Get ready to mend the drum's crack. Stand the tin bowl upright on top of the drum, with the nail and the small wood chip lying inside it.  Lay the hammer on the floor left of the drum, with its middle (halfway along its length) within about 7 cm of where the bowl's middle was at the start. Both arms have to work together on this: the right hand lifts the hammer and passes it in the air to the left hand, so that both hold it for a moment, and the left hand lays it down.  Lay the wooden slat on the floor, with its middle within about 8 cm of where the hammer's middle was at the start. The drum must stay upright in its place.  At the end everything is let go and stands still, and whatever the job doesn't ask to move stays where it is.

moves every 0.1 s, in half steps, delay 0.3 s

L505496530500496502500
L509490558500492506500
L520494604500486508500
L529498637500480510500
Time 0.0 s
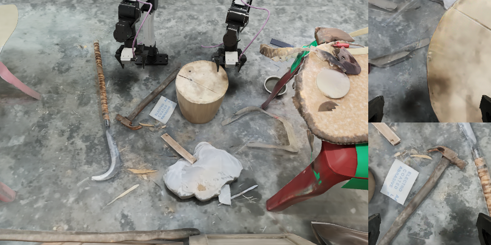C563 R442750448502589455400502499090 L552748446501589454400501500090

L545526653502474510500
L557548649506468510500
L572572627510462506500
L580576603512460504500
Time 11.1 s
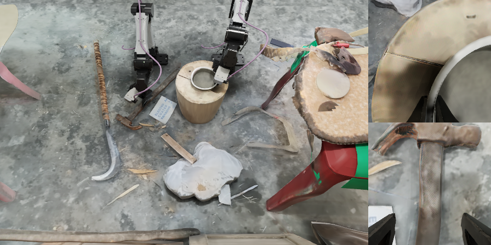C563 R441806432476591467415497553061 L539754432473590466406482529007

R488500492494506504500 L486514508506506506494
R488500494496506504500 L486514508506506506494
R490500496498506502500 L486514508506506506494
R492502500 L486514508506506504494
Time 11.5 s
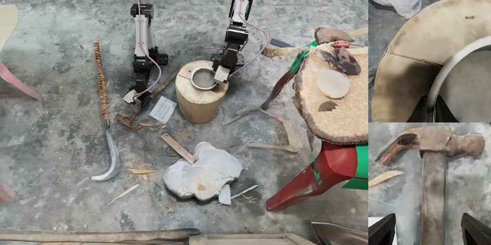C563 R440807430476590463416499553061 L539754432472590465406482529007

R496504500 L486514508506506504494
R498502500 L488512508506506504494
L488514508506506504494
L486514508506506504494
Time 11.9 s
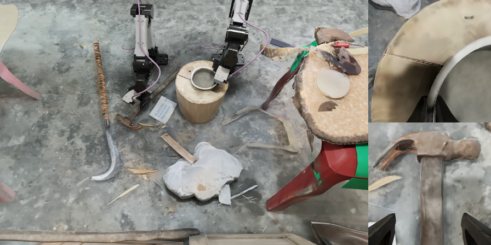C563 R439807429474589463417499556061 L539754432472589465406482530007

L488514508506506504494
R490524488 L488506508506506504523
R480550474 L486498508506506504523
R475566468 L496466516506504504519
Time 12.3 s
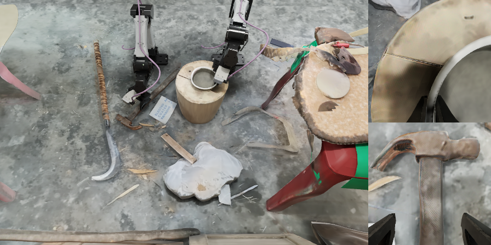C563 R439807429474589463417499556061 L539754432472589465406482530007

R479566464 L505428528504504506500
R487548466494492500500 L511408534502504506500
R493536466492492500500 L511414544506504506500
R499524472494492500500 L509454546512504504500
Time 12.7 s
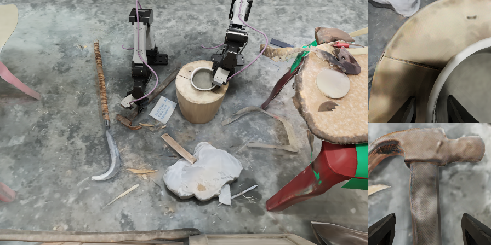C563 R435815427472590466419497559061 L538754431472590467406482530029

R500520476496492498500 L501486542516506504500
R502510484496492498500 L497502536516506504500
R504502486496492498500 L495500528512504506500
R506498490496492498500 L494494524508504508500
